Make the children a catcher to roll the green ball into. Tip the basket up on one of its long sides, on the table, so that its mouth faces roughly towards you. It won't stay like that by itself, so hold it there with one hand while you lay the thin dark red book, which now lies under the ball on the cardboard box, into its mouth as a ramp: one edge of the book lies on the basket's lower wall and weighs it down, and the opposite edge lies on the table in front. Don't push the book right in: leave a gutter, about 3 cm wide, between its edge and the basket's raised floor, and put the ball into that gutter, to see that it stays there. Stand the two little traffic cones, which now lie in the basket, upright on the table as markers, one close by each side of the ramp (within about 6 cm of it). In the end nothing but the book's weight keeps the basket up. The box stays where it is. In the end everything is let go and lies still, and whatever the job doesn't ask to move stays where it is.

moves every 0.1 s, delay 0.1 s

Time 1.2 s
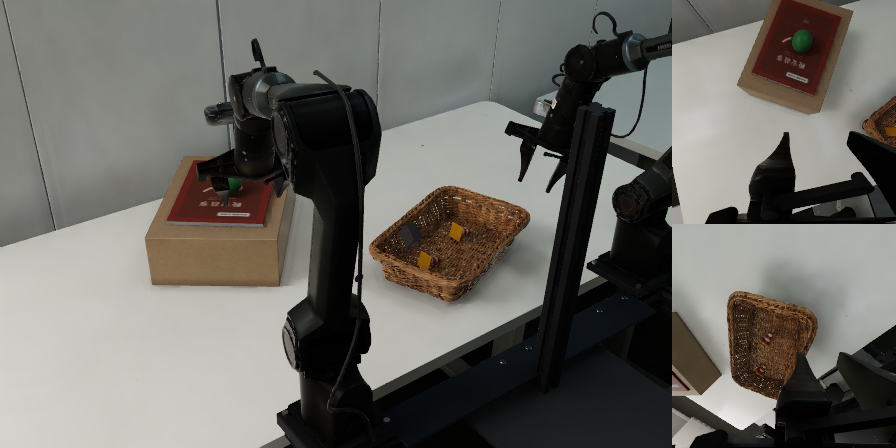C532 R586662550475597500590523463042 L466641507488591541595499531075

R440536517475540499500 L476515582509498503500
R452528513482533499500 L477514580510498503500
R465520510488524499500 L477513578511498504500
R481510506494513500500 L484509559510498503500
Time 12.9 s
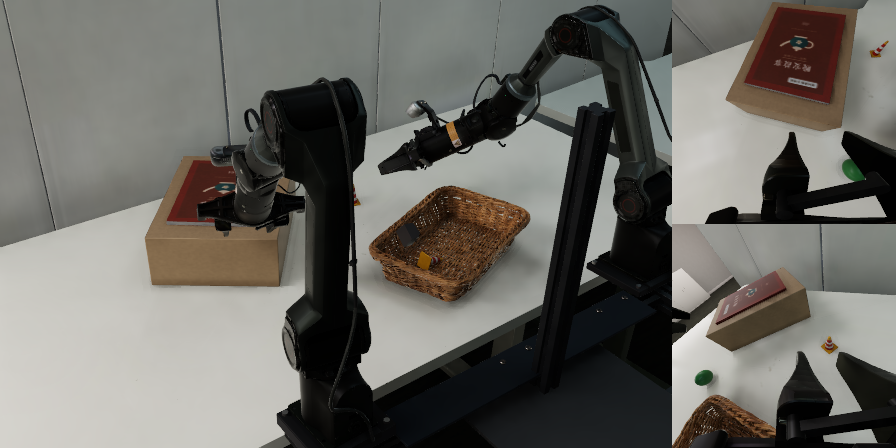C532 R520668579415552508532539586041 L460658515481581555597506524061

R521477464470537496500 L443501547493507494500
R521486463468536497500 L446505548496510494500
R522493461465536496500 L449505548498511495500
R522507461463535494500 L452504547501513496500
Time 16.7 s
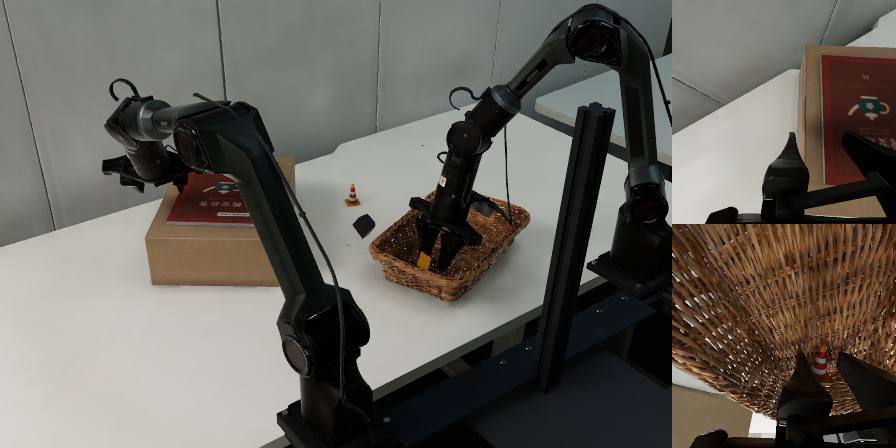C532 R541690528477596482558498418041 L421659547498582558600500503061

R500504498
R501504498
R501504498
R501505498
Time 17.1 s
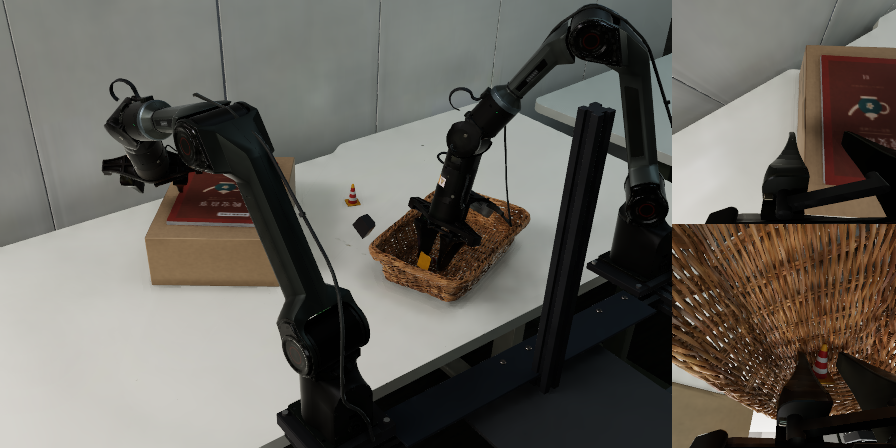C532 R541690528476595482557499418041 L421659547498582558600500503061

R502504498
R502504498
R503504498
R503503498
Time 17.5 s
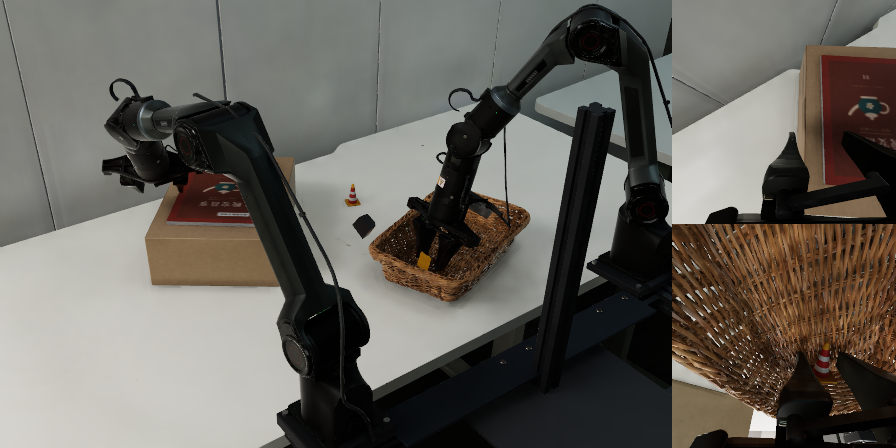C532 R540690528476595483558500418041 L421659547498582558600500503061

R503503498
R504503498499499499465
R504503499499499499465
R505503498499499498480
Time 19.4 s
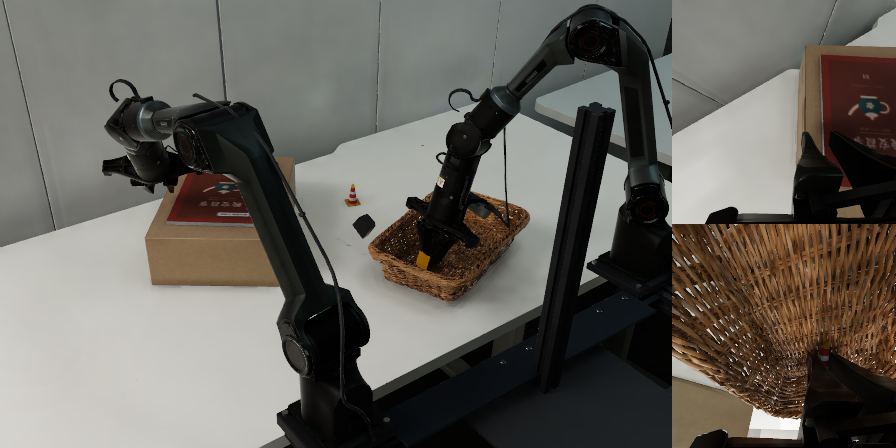C532 R540689528475595482559500419015 L421660547499582558600500502020

R507455513508494505490 L499522498499500500493
R505453522514489510490 L499524498
R505461533522482515490 L502520497
R508470540528477516490 L506515498
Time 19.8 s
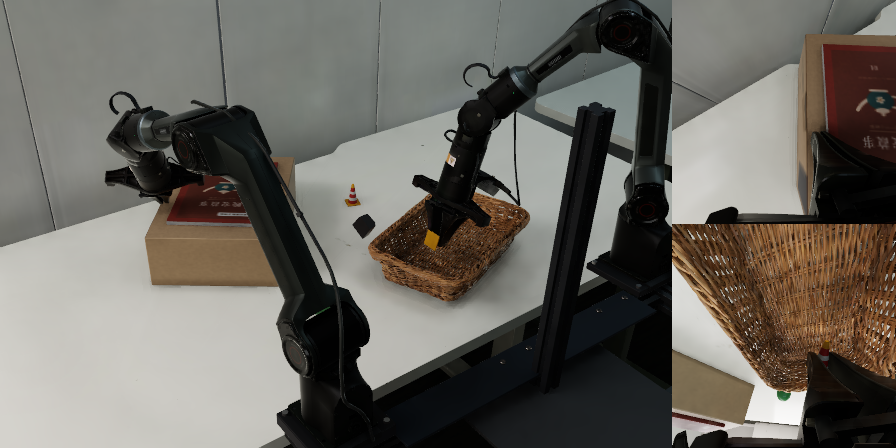C532 R542679529474596485563505423015 L421665547500582557600499501002

R508474547533473517490 L514509495500497500500
R506472551537472518490 L520504493499495500500
R507470554540471516490 L529504489498493499500
R507468555542471515490 L534505487497491499500
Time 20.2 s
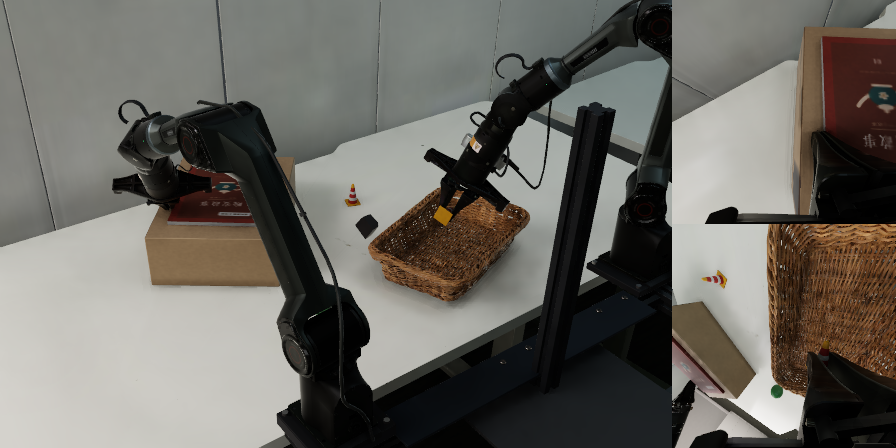C532 R547672544459591508579540453015 L425668546497582557600500505002

R507468554542473512490 L536505487497491499500
R507467553542474509490 L537504488496491499500
R508471556543474505490 L539505489496490499500
R510475559545474501490 L540505489496489498500
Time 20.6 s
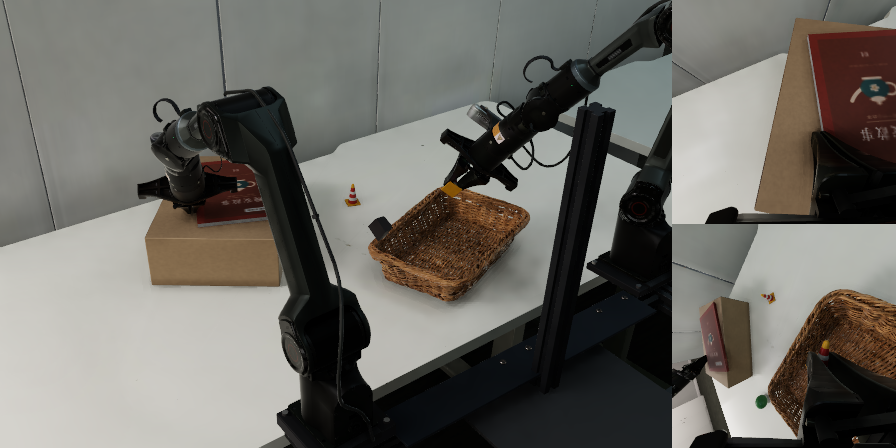C532 R551666561444578529581558499015 L435668543492583555599500516002

R511487561543472497490 L539505491496489498500
R512499562541472493490 L537505493496489498500
R514511565539470492490 L536505495496490498500
R514516568539467493490 L534504496496490499500
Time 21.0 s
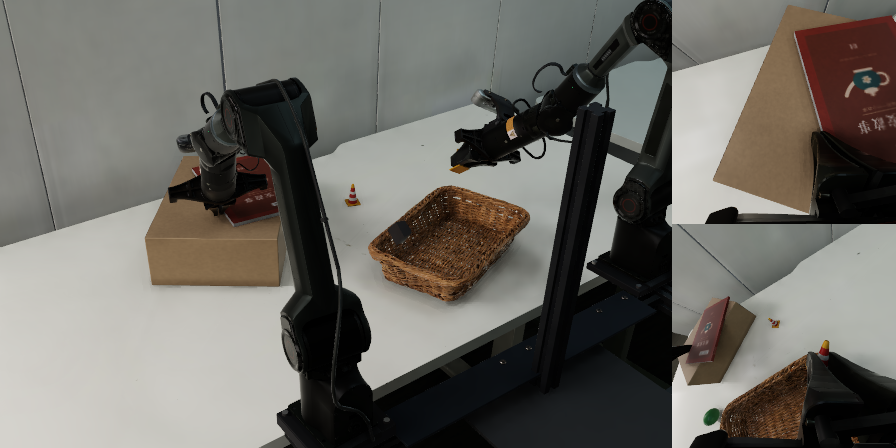C532 R556667582437566542577545545015 L447668542486585551596499528002

R513514570541466498490 L533504498496490498500
R512512569542466502490 L533504499496490498500
R509512556537471505490 L525501496497493499500
R507514543531477506490 L516498493497495499500
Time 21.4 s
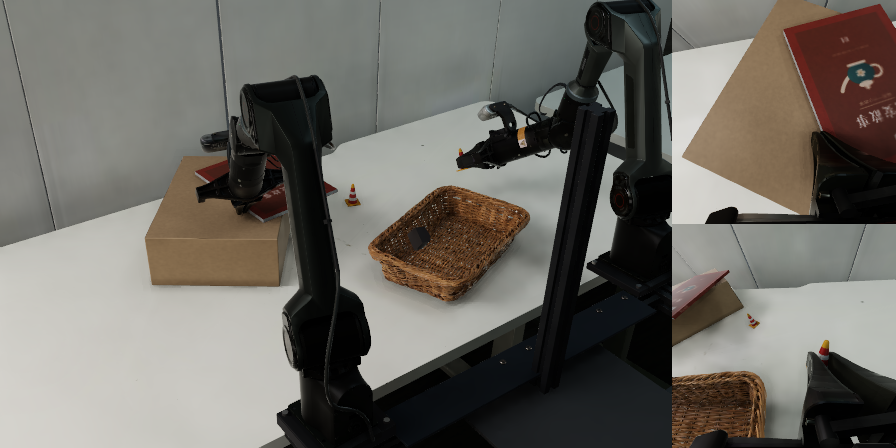C532 R561678603424552540555519581015 L457668543482586547592498539001

R503519526522485505490 L506486491497498500500
R501523516515491503490 L500474490
R500517509510495502490 L497469493
R500510508507498502490 L496468497
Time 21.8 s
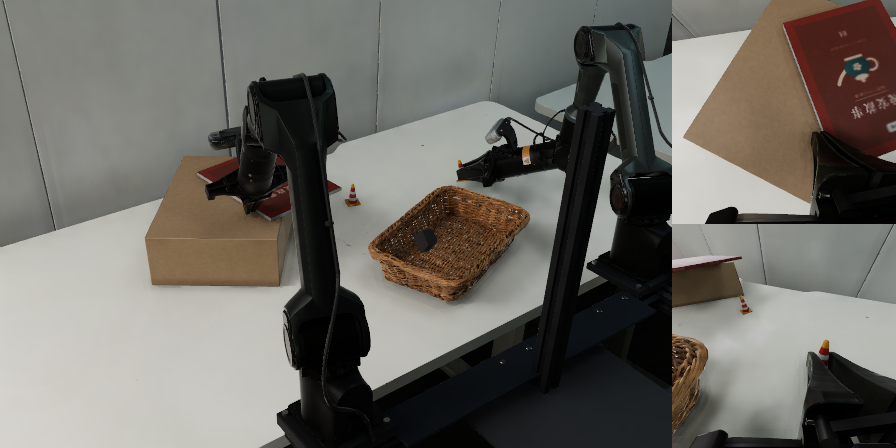C532 R562687610416542535541505591015 L459666541481588543591499542001

R500500509506499502490 L496479498
R501494510505500502490 L496487498
R502494509504501501490 L496493498
R502494508503501500490 L496493499
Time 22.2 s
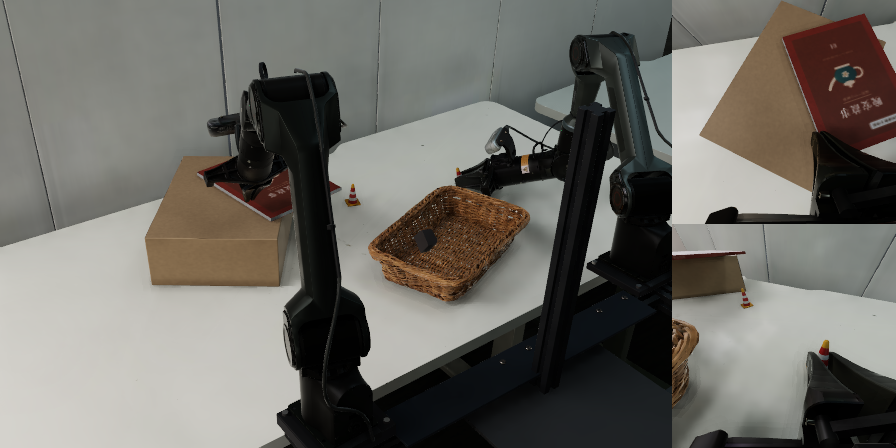C532 R561692610415540534538503593015 L460660540482588543591499541001

R502494508503501500490 L496493499
R503494508503501500490 L496493499
R502494508503501500490 L497495500
R502494508 L498497500
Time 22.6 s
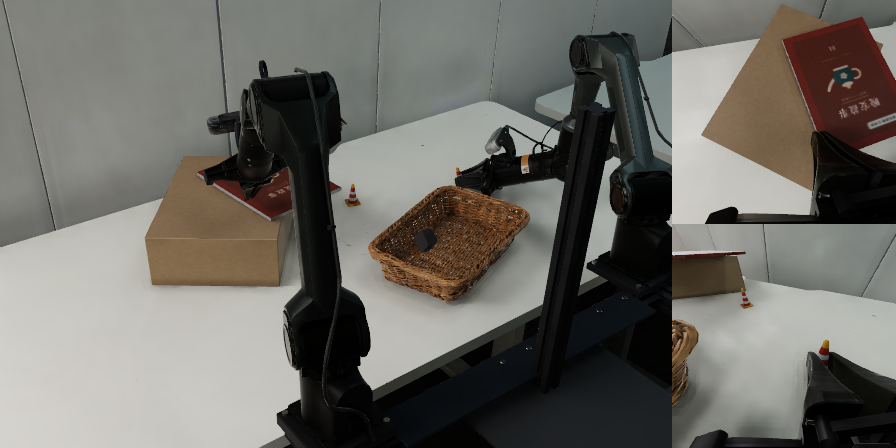C532 R561692610415539534538502593015 L460659540481588544591499541001

R502495506 L498499500
R501496504
R500496502
R500496502
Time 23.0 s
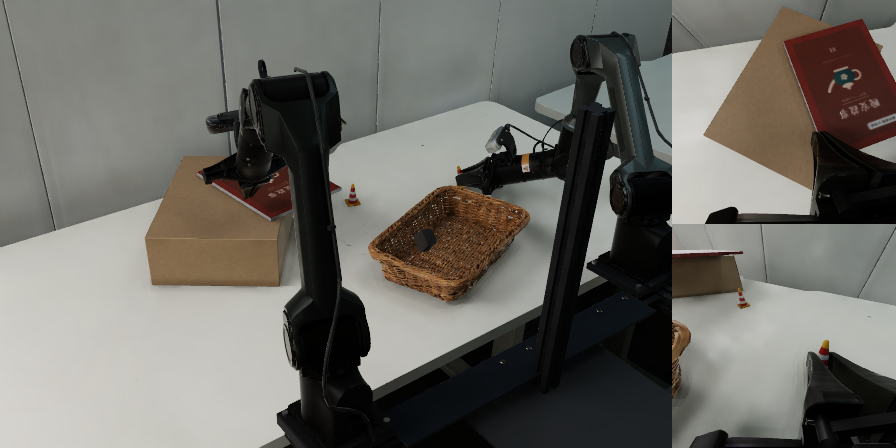C532 R562692612415539535539501592015 L459658540481588544591499541001

R500497501
R500497501
R500498500
hold
hold
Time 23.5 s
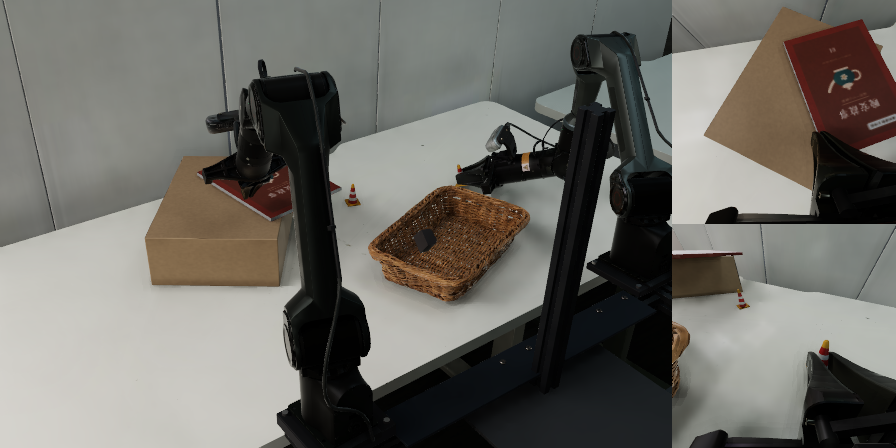C532 R562691612415539535539501592015 L459658540481588544591499541001

hold
R499500500500500500536 L503500500502504502540
R499500500500500500536 L506500500504509504540
R499500500500500500525 L512502501508518509540
R499500500500500500506 L518504501510525513540
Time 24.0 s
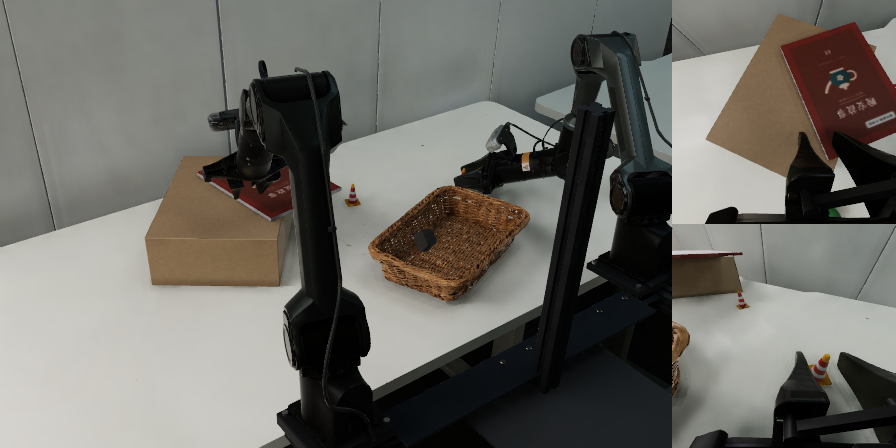C532 R562691612415539535539500592044 L459657540481587546592500538036

R503495498 L523504502513530519531
R506491497 L527502503515534524513
R515482492 L529501504516533528500
R521475487 L529500504515532530500
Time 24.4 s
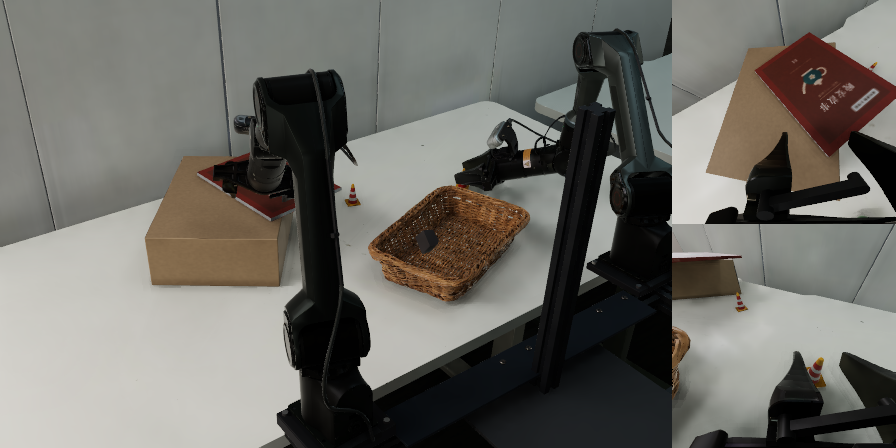C532 R563688613415538537540499592049 L466659540482575564598519505079

R521475481499503491500 L528500503515529534500
R517478477500506484500 L528499502515526536500
R510488472503509471500 L526500501513523538500
R504495471505511463500 L525502500511521538500
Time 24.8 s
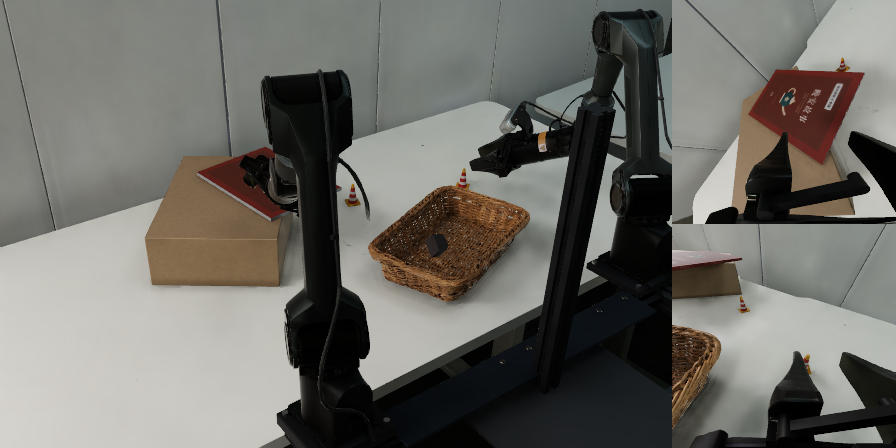C532 R569679609419543540542494591049 L475658541483559579584550481079

R501500468503510459500 L524507500509518539500
R503501466499509459500 L524508500509517540500
R504502464490509464500 L518513504507512534500
R505502463483509469500 L513517508505509527500
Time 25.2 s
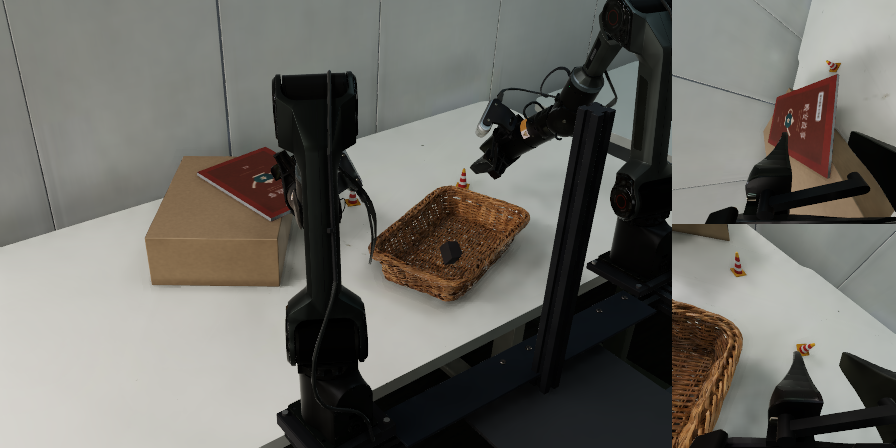C532 R569675601448568551542468585049 L484658542481540590548583473079

R508501470478511478500 L507518509503504515500
R504499475478507487500 L504513506501502507500
R499499469471507492500 L502511507
R495497464462507497500 L502508504
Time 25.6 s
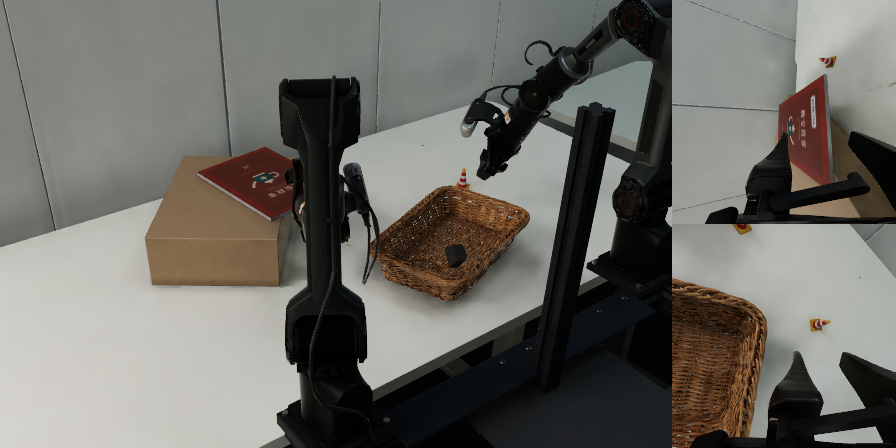C532 R572675590477590538542475587049 L486663544480532593525593473079

R496496462455509500500 L502507502
R497498463453507505500 L502505500
R498500466454507509500 L502505500
R498500474464505509500 L502505500
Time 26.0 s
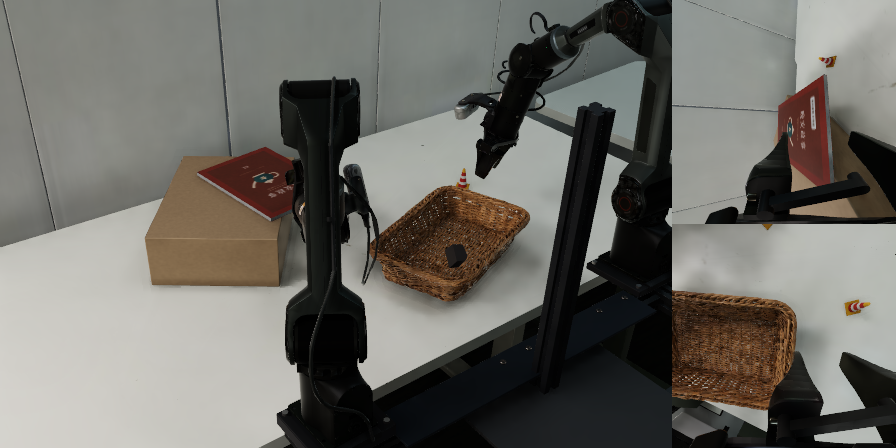C532 R570672580477597497551514585049 L486664545480532593525593473079

R498500480474503508500 L502505500
R499501487485501505500 L502503500
R500502491491500502500 L502502500
R500502495495499500500
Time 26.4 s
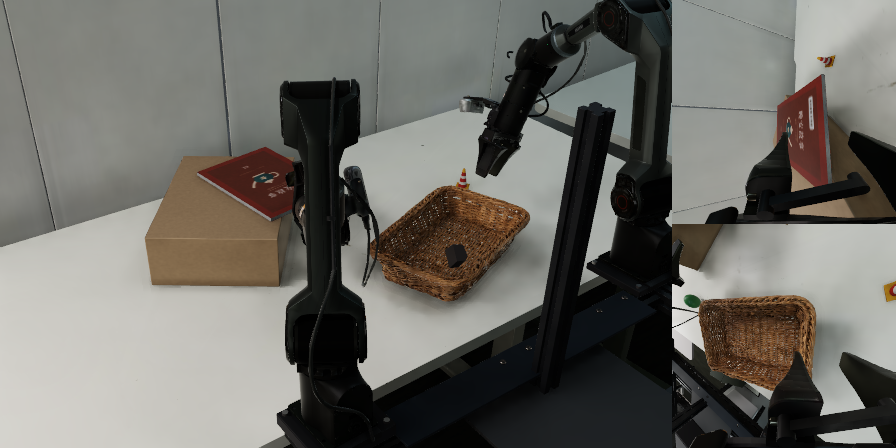C532 R569671575468591475552539576049 L487665545480532593524593473079

R500502496496499500500
R500503496497500500500
R501503496497500499500
R501503496
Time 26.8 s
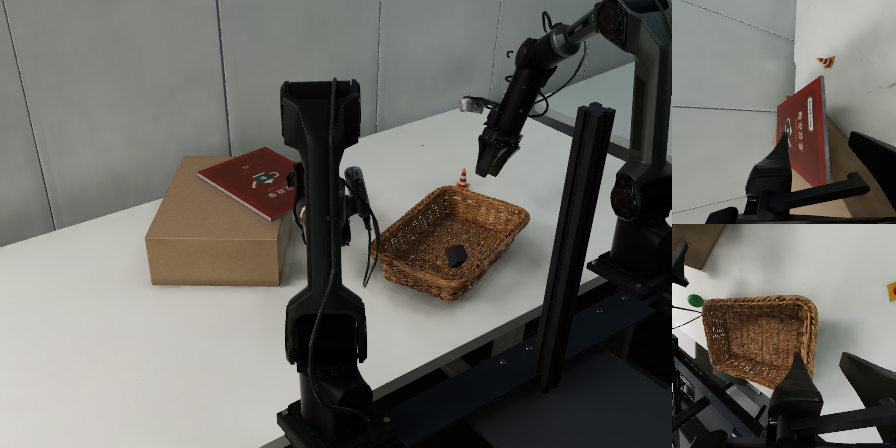C532 R569671575468591474552540576049 L487665545480532593524593473079

R501502497
R500501498
hold
hold
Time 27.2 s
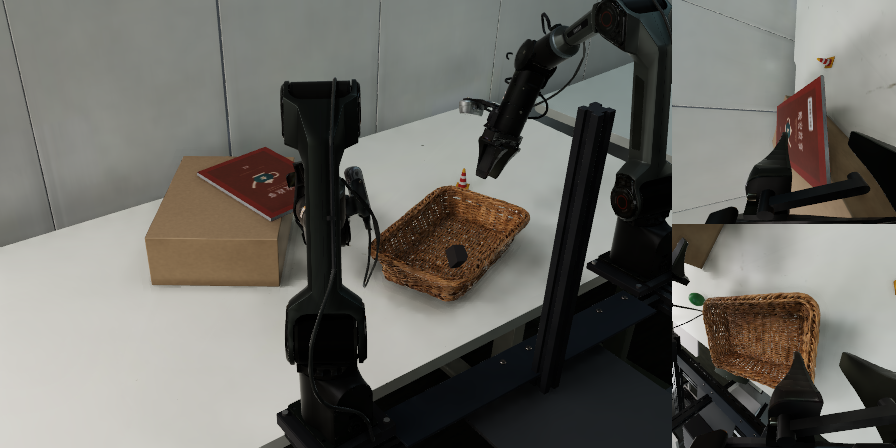C532 R569671574468591472552541575049 L487665545480532593525593473079

hold
R499505498 L499500505
R497510497499499499500 L497500510
R495521494499498498500 L495500517
R492529491498498498500 L493502521500501501500
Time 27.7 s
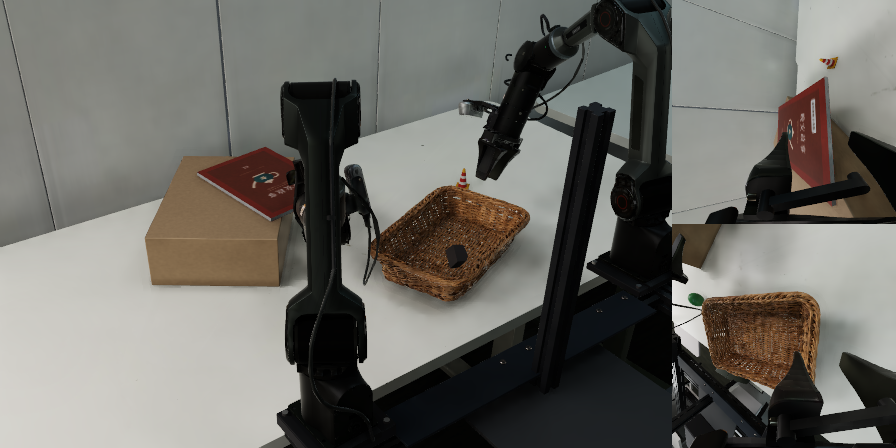C532 R570672574469591471552542574049 L487664547480531593525593474079

R491532490499497498500 L492503524
R491532490499497498500 L491503524
R492524492 L493498518
R494518494 L495494511
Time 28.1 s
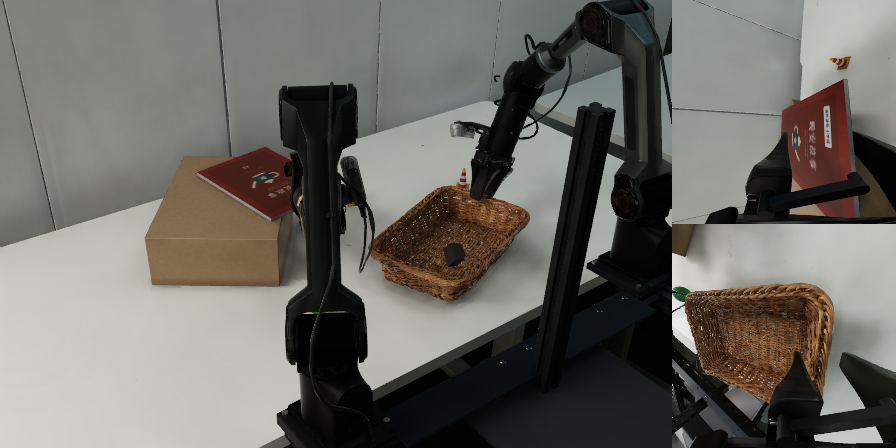C532 R567683571473591468552542574049 L485664555480529594525594476079

R497510497 L496487505
R498505498 L496478503
R499502499 L495470502
R499502499 L494468502
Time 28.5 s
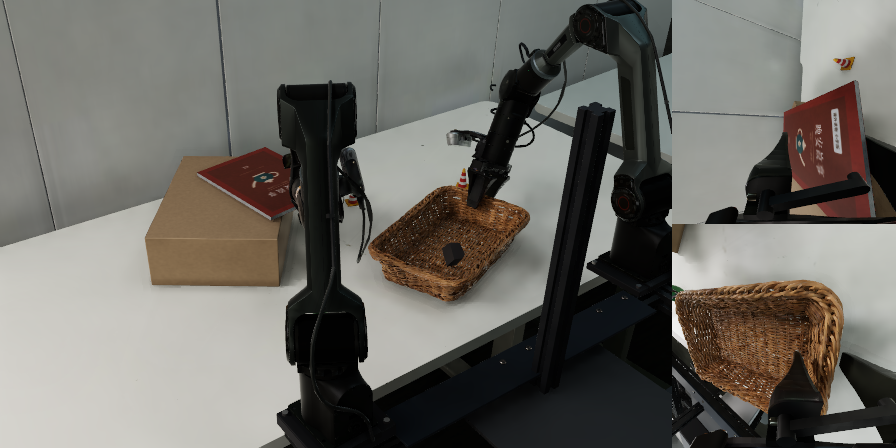C532 R566685570473591468552542574049 L485661557481532593525593473079

R499502499 L494470503
R499502499 L494472503
R500502499 L494479503
L494484502
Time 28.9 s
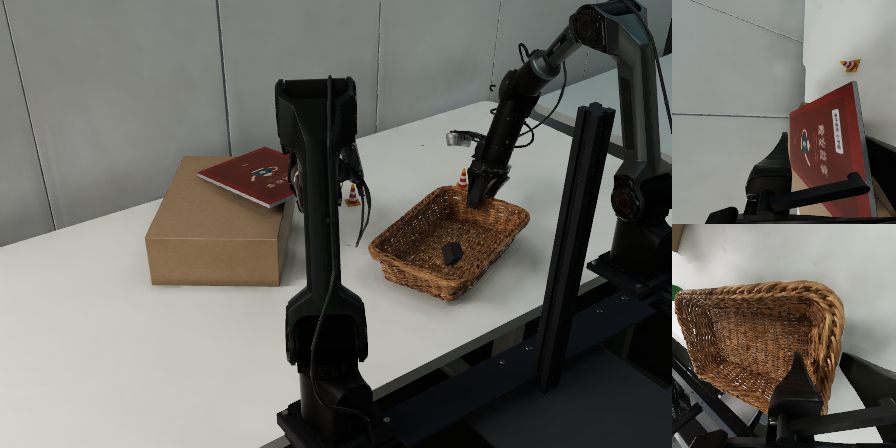C532 R566686570473591468552542575049 L484656558482533593525593472079

L495487502
L494487501
L494487501
L495489501
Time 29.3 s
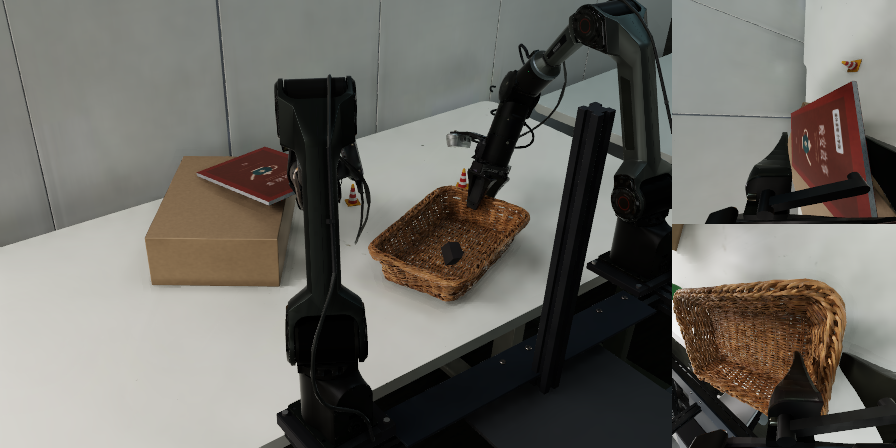C532 R566686570473591468551542575049 L484654558482533593525593472079

L497494501
L499497501
hold
hold
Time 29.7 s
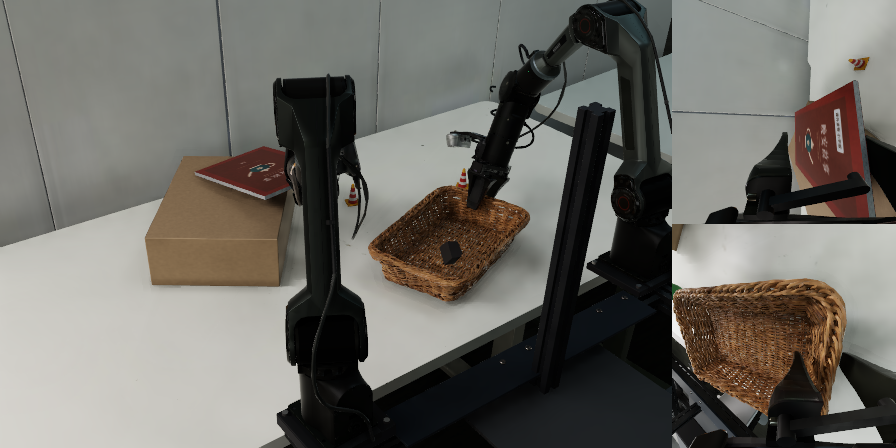C532 R566686570473591468551542575049 L483652558481531593524593474079

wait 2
R500500500500500500460 L501500500500500500460
R500500500500500500460 L501500500500500500460
R500500500500500500465 L501500500500500500460
R500500500500500500485 L501500500500500500460
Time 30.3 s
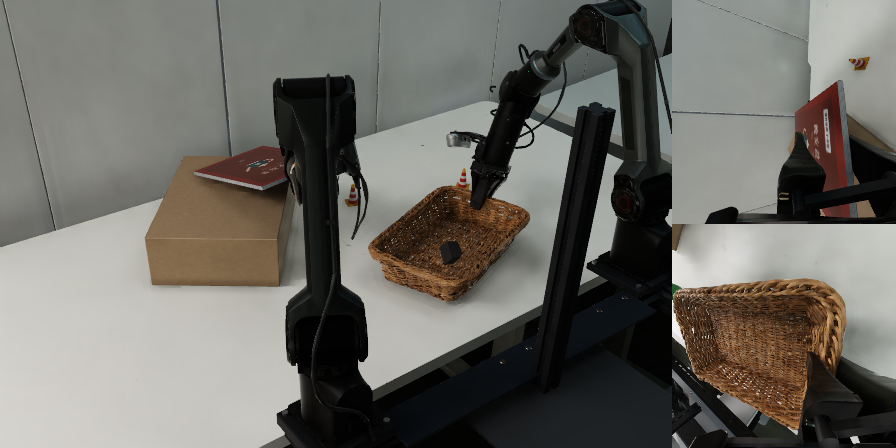C532 R566686570473591468551542575014 L483652558481531593524593474038

R500499500500500500488 L500500500500500500468
R500499500500500500488 L500500500500500500486
R500500500500500500488 L500501500500500499493
R500500500 L500501499500500499493
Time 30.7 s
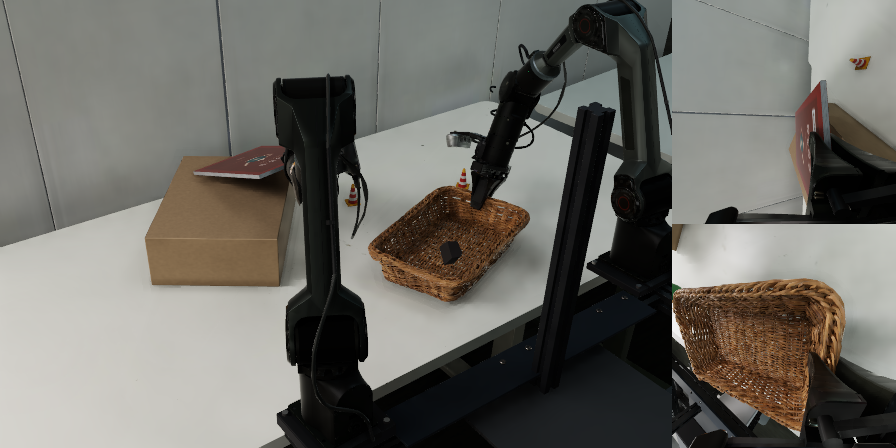C532 R566686570473591468551542575012 L483652558481531593524594474007

R500499500 L500501499500500499493
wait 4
R500495500 L500498500
R500491499 L500496500
R500479503501502501490 L500487500
R500468507502504501490 L500478500
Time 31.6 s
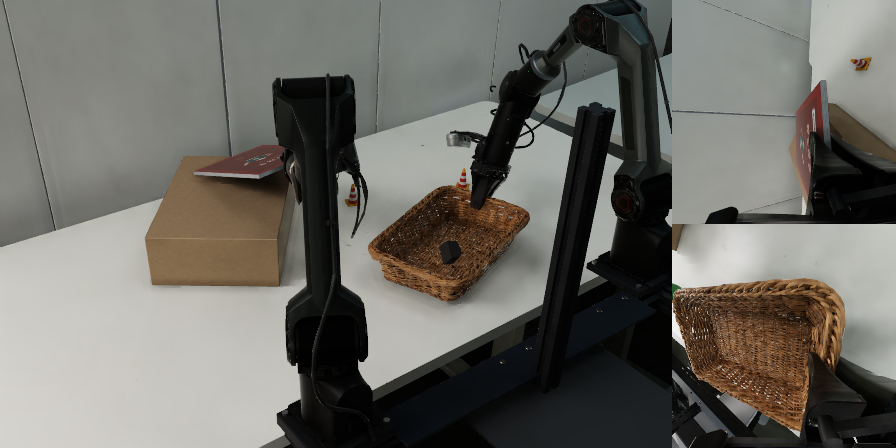C532 R566685570473591469551541575012 L483651558481531593525593474007

R500458522504511503490 L500470500
R500453537507518505490 L498464502
R501452553509525506490 L498467503503500503493
R501451562511530508490 L498472504503500504493
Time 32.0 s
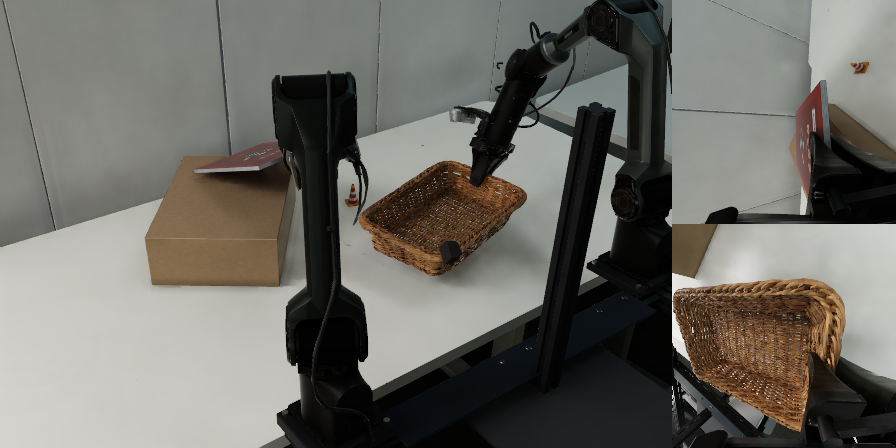C532 R565676575468591474556540572012 L483647557482535592528592471007

R500450565512532509490 L499481504503500504493
R499449567512533510490 L499485504502500504493
R499448569514533510490 L500487504503501504493
R500448570515533510490 L500486504503501504493
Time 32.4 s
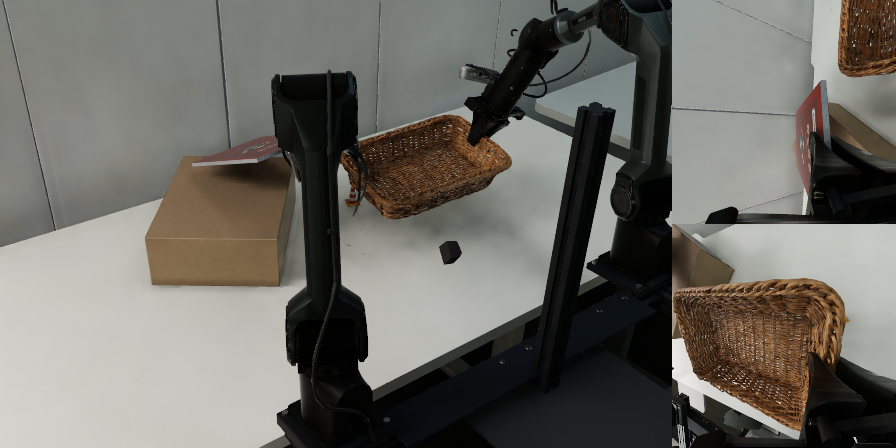C532 R565663594458590496574537556012 L482643557481535592528592471007

R499456566521529506490 L500486504504501503493
R499464561526525501490 L500486504504501504493
R498475555533518497490 L509488505503502503493
R494482549537511494490 L517491505503504503493
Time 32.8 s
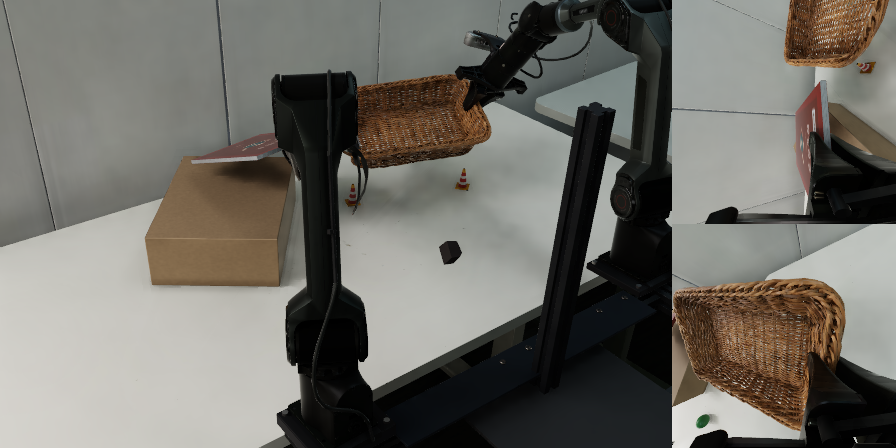C532 R564652617458586531589531535012 L482642557481534592526592471007

R491486547540504498490 L539494508502508501493
R489487547542499502490 L556497510502511500493
R493487545537498505490 L573498513502514500493
R492488535527495508490 L552502509501510500493
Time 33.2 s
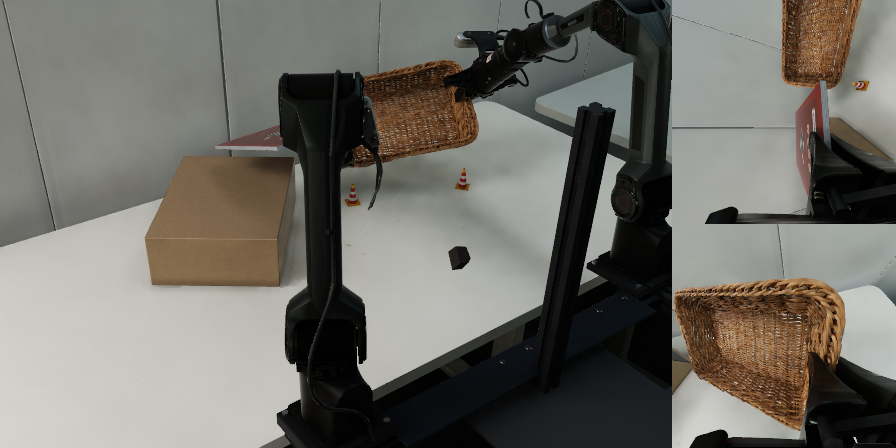C532 R562653630464569563591512540012 L495639560490531594522593472007

R488487534525490514490 L556506510500511500493
R486491534523484518490 L561512511500511500493
R486496533522480521490 L571516513499513500493
R489508524515484519490 L577523512499513500493
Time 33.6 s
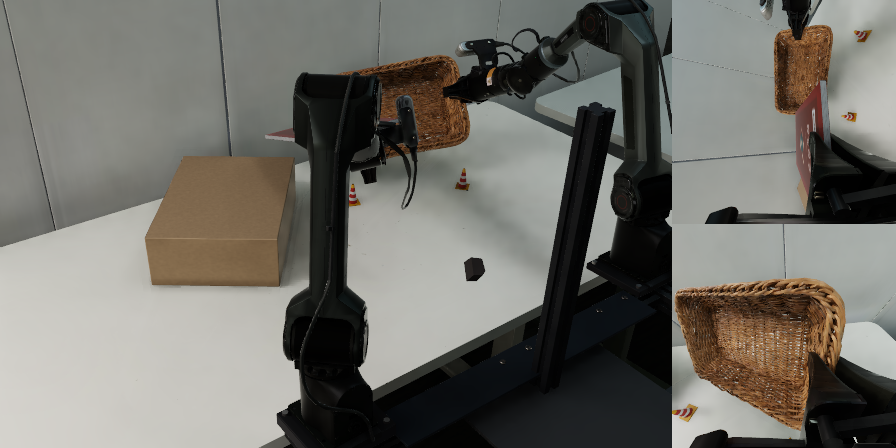C532 R560656641451547573585509552012 L515640564502530595518594470007

R491515517511488515490 L575528512498512500493
R493519511508493510490 L573532512498511500493
R495521508507497507490 L572534513499511500493
R497514507506499505490 L556537515500508500493
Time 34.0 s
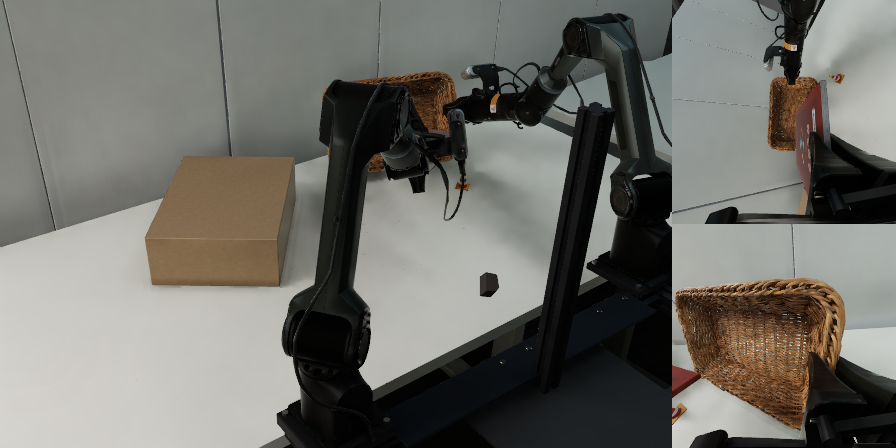C532 R557666645438537569577516561012 L537646567515531594514593467007

R498506508506500505490 L540538515500506500493
R499499508506500503490 L519531513
R500498506504500502490 L507523510
R501498505503500502490 L502512506
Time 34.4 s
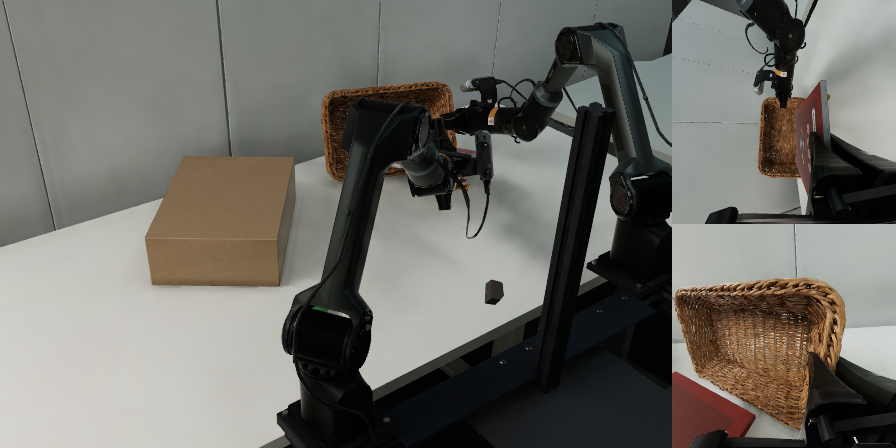C532 R556672646435532569576516563012 L552659572522533592511593464007

R501498505 L500505504
R502498504 L499502503
R502498504 L498502502
R502498504 L499503502
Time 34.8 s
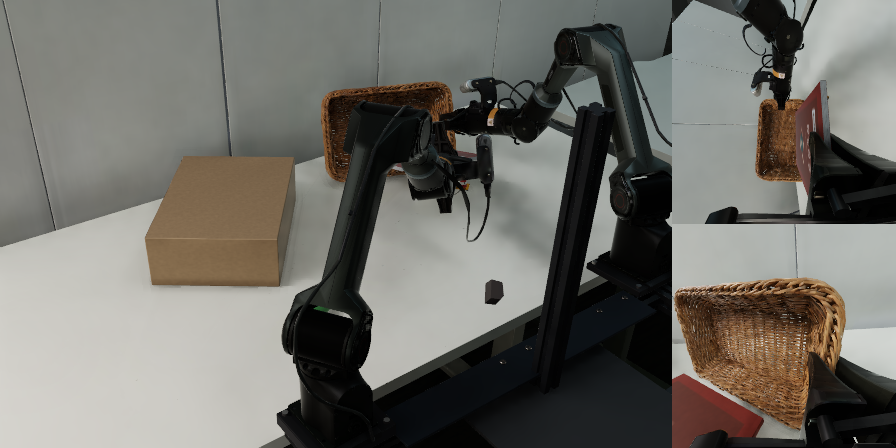C532 R556672646435531570575516564012 L553660573523532592511593464007

R502498504 L499503501
R502498503 L499502500
R502498502
R501499501
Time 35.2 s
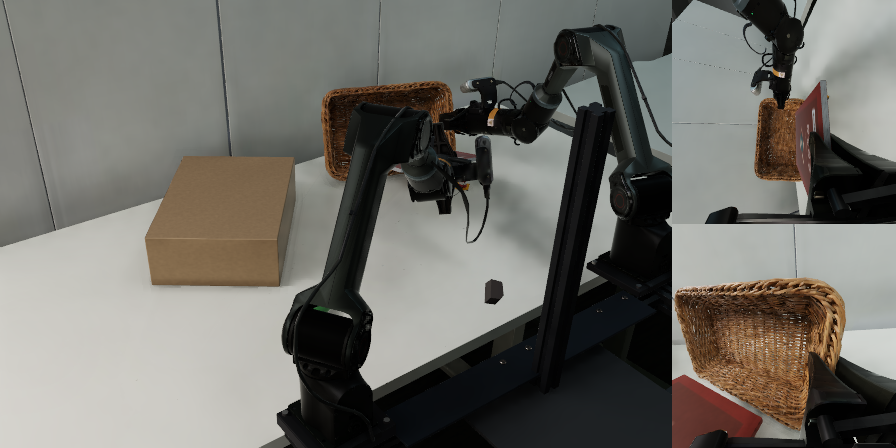C532 R556672646435529570575516564012 L552661574523532592511593465007

R501499501
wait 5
L499503502
L497507505
L493514510500501500493
L491518515
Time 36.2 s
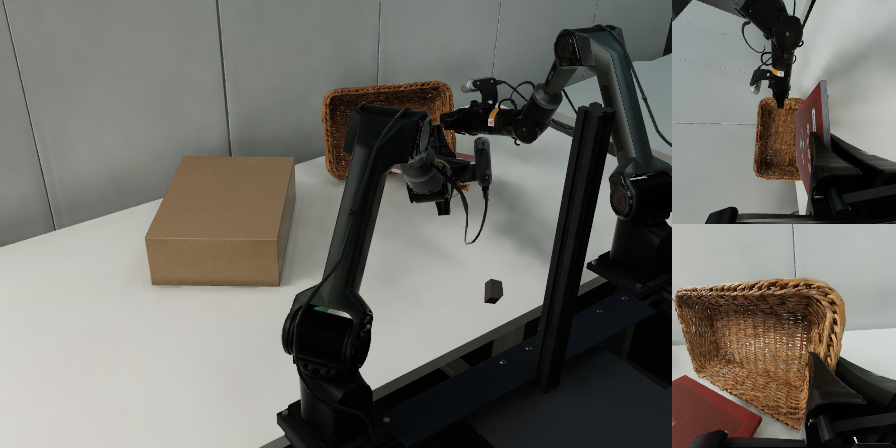C532 R556672647435529570576516564012 L552663574523532592511593465007

L491518516501502500493
L491517515
L494513511
L497510508
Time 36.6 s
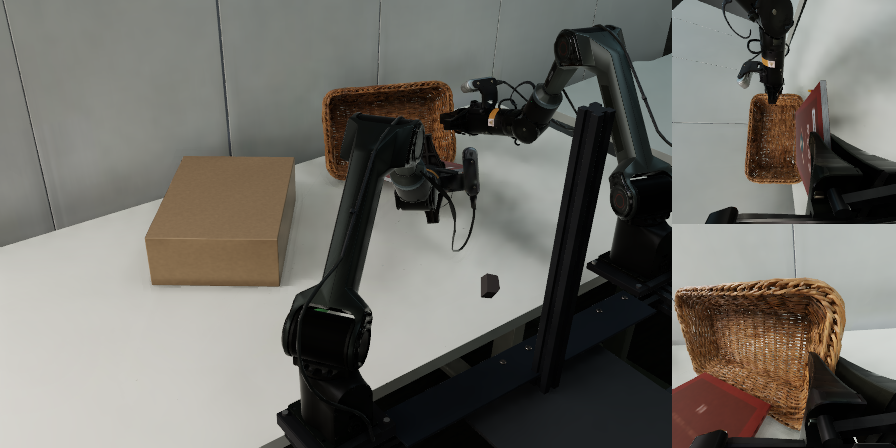C532 R556672647435529570576516564012 L548670578524533591510593464007

L501506505
L502503504
L501502502
L500501502
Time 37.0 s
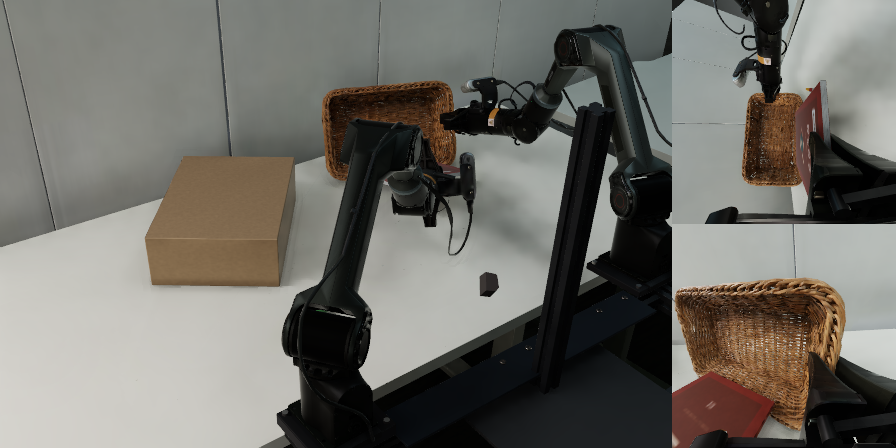C532 R556672647435529570575516564012 L548672580524532592510593465007

hold
hold
L500505500498500499540
L500509499497500499540
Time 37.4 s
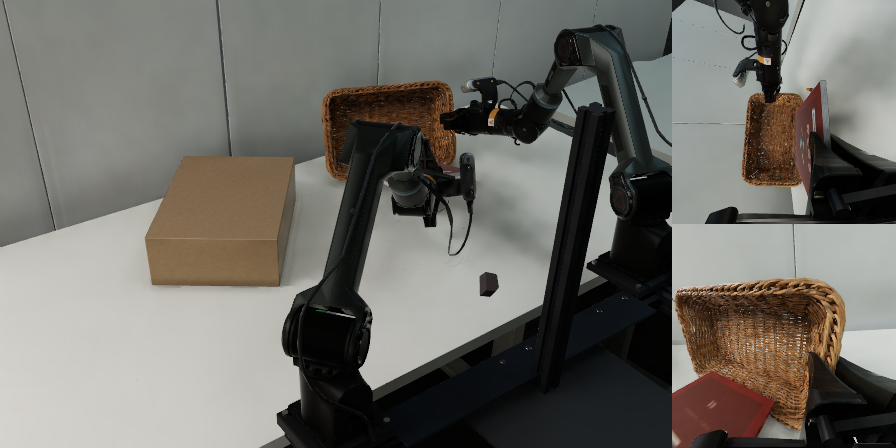C532 R556672647435529570575516564012 L548672580525531592510593466012

L501515497493500499540
L501521496490500498540
L501526495485501497540
L500530495481501496534
